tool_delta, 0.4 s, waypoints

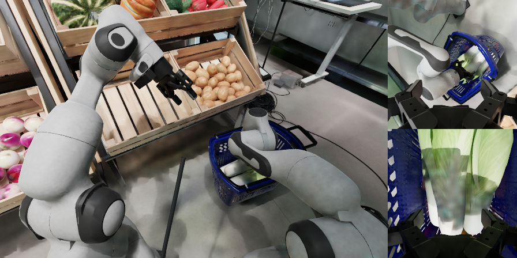R 283 794 543, 8 100 3, 36 0 -93, 85. L -16 397 508, 65 73 -21, -59 65 48, 85. Camera 1085, 2 73 68, 100 -2 0

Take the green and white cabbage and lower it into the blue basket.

R508511391500500500501 L500500500500500500500
